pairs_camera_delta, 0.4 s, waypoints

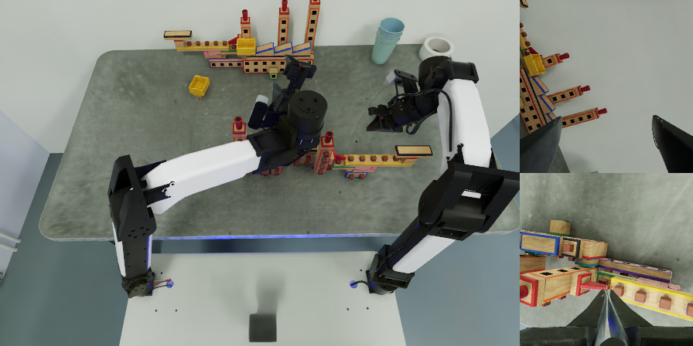R 282 -113 774, -45 23 86, 89 8 45, 0. L 50 -213 650, -18 -84 51, 29 -54 -79, 72. Camera 823, -1 -48 -88

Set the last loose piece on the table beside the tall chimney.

R: position x=+0 y=+0 z=+0 rotation rx=+0.1 ry=+0.1 rz=+0.0 | L: position x=-44 y=-48 z=+18 rotation rx=-0.2 ry=-1.9 rz=-4.5 grip=+1
